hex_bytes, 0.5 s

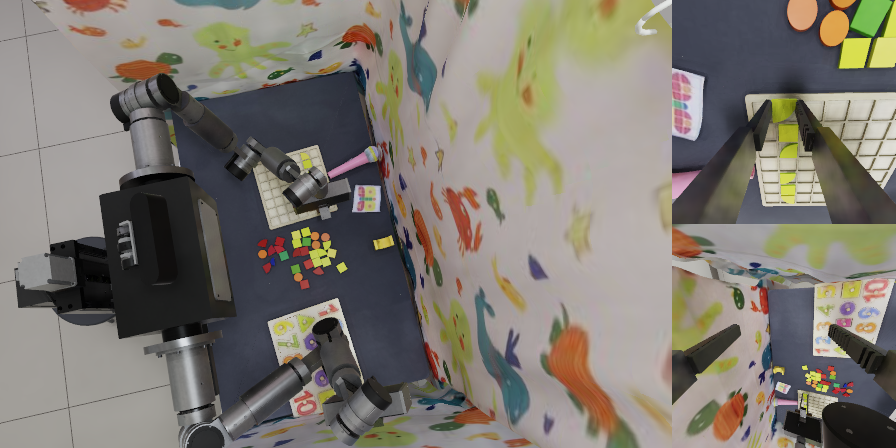R 100 1120 -173, 28 96 5, -94 28 -20, 92. L -39 1409 301, 1 100 -5, -96 0 -27, 23. Camera 1439, 0 98 18, 100 0 0

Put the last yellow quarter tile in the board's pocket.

8008008008008008000007CC82E81381380B7FEFFF
